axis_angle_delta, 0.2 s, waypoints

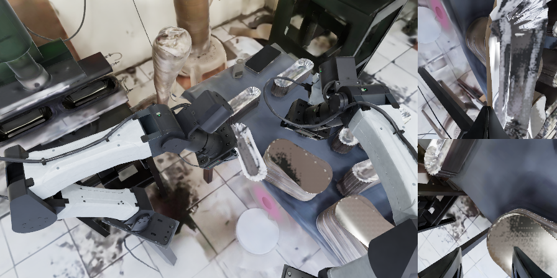R 329 -55 215, 27 41 -87, 17 -91 -37, 42. L 198 58 209, 39 -50 -77, 48 -61 63, 0. Camera -120 1 790, 49 19 -85, 36 -93 0

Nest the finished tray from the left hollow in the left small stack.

right position: -6.0 1.7 2.0; rotation: 0.52 0.22 0.83 21.7; gripper: 3.5
left rotation: 0.35 -0.28 0.89 0.1; gripper: 0.0
